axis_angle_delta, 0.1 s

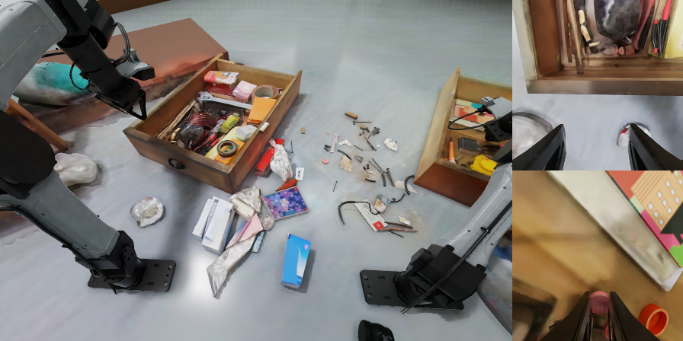R 457 -734 43, 36 -30 -88, 18 -91 38, 16. L 341 348 228, 20 1 -98, -39 -91 -9, 52. Camera -86 -7 557, 60 7 -80, 6 -100 -4

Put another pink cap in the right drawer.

right position: 0.7 -1.1 0.4; rotation: -0.67 -0.63 -0.38 4.2; gripper: 1.2
left position: 0.0 0.0 0.0; rotation: -0.05 0.26 0.96 0.1; gripper: 5.2
